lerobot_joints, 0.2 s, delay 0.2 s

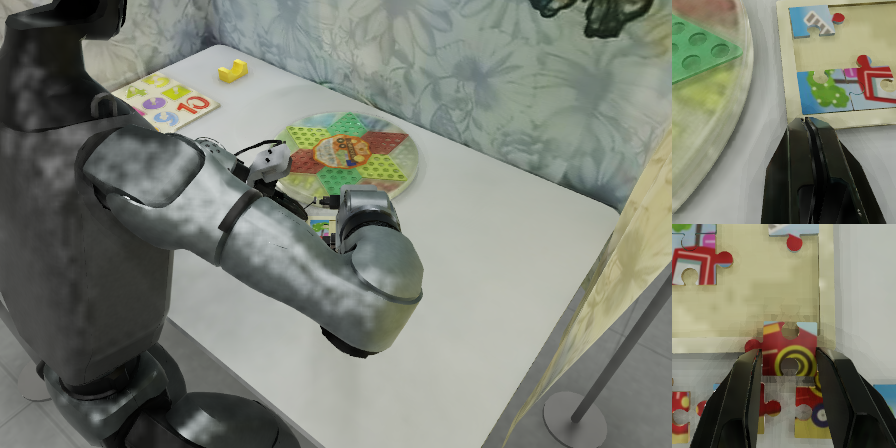R joints -34 -70 40 -22 69 45 -2, 246 -157 21, 40 32 -86, 61 -79 -1, 28. L joints -21 14 -24 -14 6 44 -34, 273 -23 13, 45 -69 -56, -84 -54 -1, 0. Camera -156 -451 579, 55 46 -70, 64 -77 0
{"right_j1.pos": -33.9, "right_j2.pos": -69.9, "right_j3.pos": 39.6, "right_j4.pos": -22.1, "right_j5.pos": 68.6, "right_j6.pos": 44.5, "right_j7.pos": -2.4, "right_grip.pos": 34, "left_j1.pos": -20.9, "left_j2.pos": 14.0, "left_j3.pos": -24.0, "left_j4.pos": -14.2, "left_j5.pos": 5.7, "left_j6.pos": 44.2, "left_j7.pos": -34.0, "left_grip.pos": 0}

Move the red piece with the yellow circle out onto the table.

{"right_j1.pos": -18.4, "right_j2.pos": -82.9, "right_j3.pos": 35.4, "right_j4.pos": -25.3, "right_j5.pos": 64.9, "right_j6.pos": 27.6, "right_j7.pos": 4.6, "right_grip.pos": 28, "left_j1.pos": -20.4, "left_j2.pos": 14.2, "left_j3.pos": -24.0, "left_j4.pos": -13.9, "left_j5.pos": 5.8, "left_j6.pos": 45.0, "left_j7.pos": -33.9, "left_grip.pos": 0}
